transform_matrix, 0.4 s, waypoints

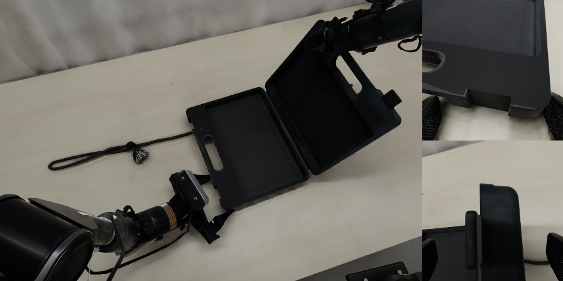R 480 -315 205, 52 37 -77, 14 -92 -36, 94. L 267 -28 15, 30 -80 -51, -94 -35 0, 88. Camera 80 27 656, 45 -10 -89, -22 -98 0
right matrix: 0.842 0.141 0.521 0.480 -0.077 -0.924 0.375 -0.315 0.535 -0.355 -0.767 0.205; gripper: 0.094
left matrix: 0.174 -0.938 0.300 0.267 -0.483 -0.347 -0.804 -0.028 0.858 -0.005 -0.514 0.015; gripper: 0.088

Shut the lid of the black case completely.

right matrix: 0.849 0.143 0.508 0.487 -0.074 -0.920 0.384 -0.314 0.523 -0.364 -0.771 0.200; gripper: 0.095
left matrix: 0.167 -0.938 0.304 0.266 -0.461 -0.347 -0.817 -0.026 0.872 -0.004 -0.490 0.016; gripper: 0.077
